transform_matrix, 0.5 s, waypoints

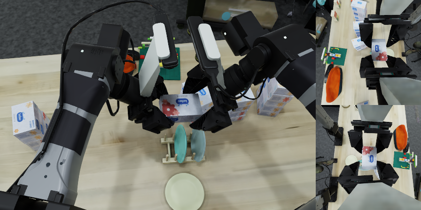R 295 -15 239, -3 66 -75, 100 6 1, 73. L 301 30 238, -1 -68 -74, -100 -1 2, 54. Camera 19 90 768, 49 -5 -87, -11 -99 0
right matrix: -0.053 0.998 -0.035 0.295 0.748 0.063 0.661 -0.015 0.662 0.009 -0.750 0.239; gripper: 0.073
left matrix: 0.023 -1.000 -0.012 0.301 -0.736 -0.009 -0.677 0.030 0.677 0.024 -0.736 0.238; gripper: 0.054

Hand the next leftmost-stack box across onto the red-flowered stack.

right matrix: -0.026 0.999 -0.035 0.299 0.763 0.043 0.645 -0.016 0.645 -0.009 -0.764 0.233; gripper: 0.042
left matrix: 0.023 -1.000 -0.005 0.301 -0.737 -0.013 -0.676 0.030 0.676 0.020 -0.737 0.238; gripper: 0.081
